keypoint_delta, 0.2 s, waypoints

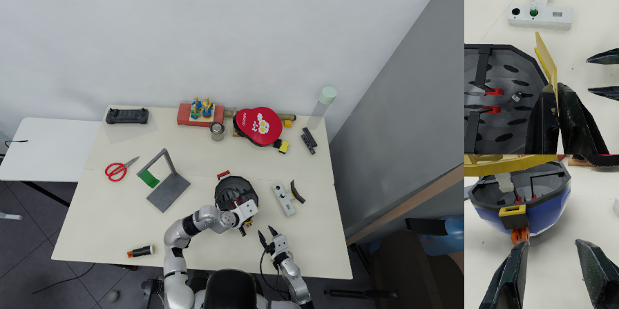R 147 970 211, -43 24 87, 90 11 42, 41. L 85 895 251, 62 71 33, 45 2 -89, 3. Camera 1061, 2 87 49, 100 -2 0

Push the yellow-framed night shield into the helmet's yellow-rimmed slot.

R477514496504502501495498499 L500501500498500502502501494
